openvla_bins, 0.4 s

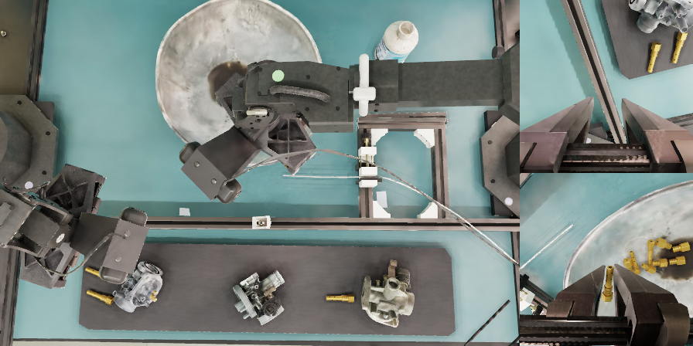R 10 -55 699, 4 18 98, -71 -69 15, 6. L -250 81 663, 1 18 98, -30 94 -17, 27. Camera 793, 0 -18 -98

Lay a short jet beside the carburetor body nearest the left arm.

149 154 116 129 133 157 0 144 88 133 129 126 121 107
